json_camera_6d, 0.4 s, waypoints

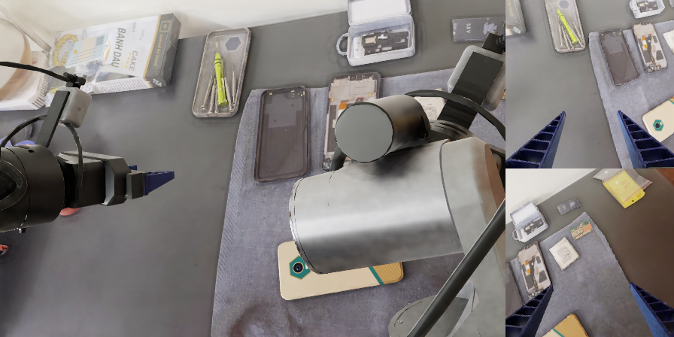R 223 -18 601, 47 -22 86, 84 41 -36, 103. L -138 4 758, 61 -14 78, 79 11 -60, 71. Camera 722, -37 -40 -84
{"right": {"position": [0.223, -0.018, 0.601], "rotation": [0.271, -0.886, -0.376, 0.840, 0.409, -0.357], "gripper": 0.103}, "left": {"position": [-0.138, 0.004, 0.758], "rotation": [0.000, -0.984, -0.179, 0.789, 0.110, -0.604], "gripper": 0.071}}

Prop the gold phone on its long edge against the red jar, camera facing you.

{"right": {"position": [0.210, -0.025, 0.609], "rotation": [0.398, -0.843, -0.362, 0.771, 0.521, -0.366], "gripper": 0.103}, "left": {"position": [-0.139, 0.005, 0.752], "rotation": [0.047, -0.993, -0.104, 0.767, 0.103, -0.634], "gripper": 0.064}}
